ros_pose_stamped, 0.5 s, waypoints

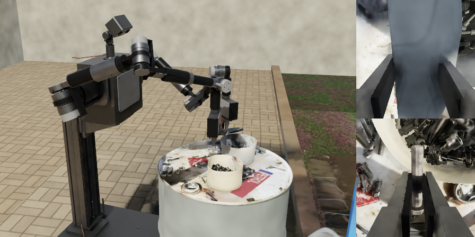R 554 -139 143, 1 0 -100, 15 -99 0, 7. L 545 88 137, 0 -1 -100, 68 -73 1, 28. Camera 945 -1680 856, -32 88 -34, 94 34 0
right_pose: {position: {x: 0.5539, y: -0.1394, z: 0.1433}, orientation: {x: 0.997, y: 0.074, z: 0.003, w: 0.002}}
right_gripper: {position: 0.0069}
left_pose: {position: {x: 0.5453, y: 0.0883, z: 0.1369}, orientation: {x: 0.930, y: 0.367, z: -0.003, w: 0.004}}
left_gripper: {position: 0.0279}

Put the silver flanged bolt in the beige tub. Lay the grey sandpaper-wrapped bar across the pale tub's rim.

right_pose: {position: {x: 0.6263, y: -0.1618, z: 0.0972}, orientation: {x: 0.990, y: 0.143, z: 0.003, w: 0.002}}
right_gripper: {position: 0.0000}
left_pose: {position: {x: 0.5991, y: 0.0922, z: 0.1173}, orientation: {x: 0.931, y: 0.366, z: 0.000, w: 0.001}}
left_gripper: {position: 0.0000}
